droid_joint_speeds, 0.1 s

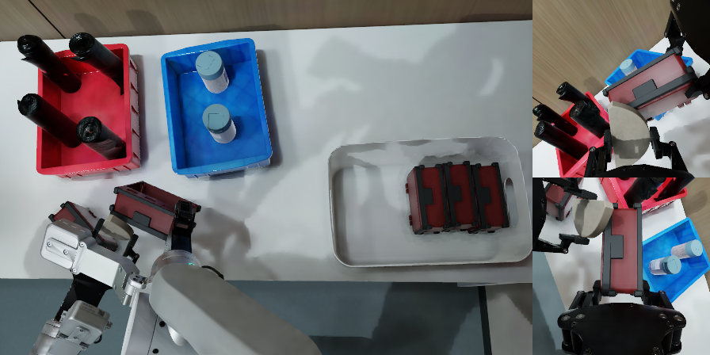R joints 102 23 -112 -87 74 45 1, 549 -4 213, 49 27 -83, 86 -31 41, 46. L joints -62 44 98 -106 -55 10 50, 536 97 188, 93 -24 -26, -34 -82 -46, 46. Camera 459 -194 861, 25 10 -96, 4 -100 -9

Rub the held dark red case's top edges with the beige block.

[0.00, 0.00, 0.00, 0.00, 0.00, 0.00, 0.00, 1.00, 0.04, -0.39, -0.05, -0.04, -0.17, 0.34, 0.36, 0.42]
